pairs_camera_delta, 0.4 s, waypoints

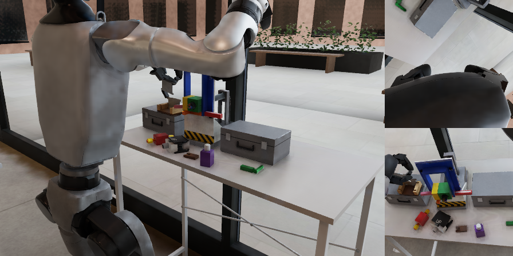R 162 -262 786, 33 61 72, -17 -71 68, 52, tips -27 55 130, -29 116 127, -56 47 56. L -52 -162 1100, 57 77 27, 59 -62 52, 15, tips 10 67 124, 7 86 128, 44 34 51. Camera 381, 0 -95 -30

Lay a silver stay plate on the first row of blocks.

R: position x=+0 y=+0 z=+0 grip=+6 index index_x=+0 index_y=-1 index_z=+0 | L: position x=+5 y=-52 z=-42 rotation rx=+28.3 ry=+16.2 rz=+11.3 grip=-15 index index_x=+0 index_y=+0 index_z=+0
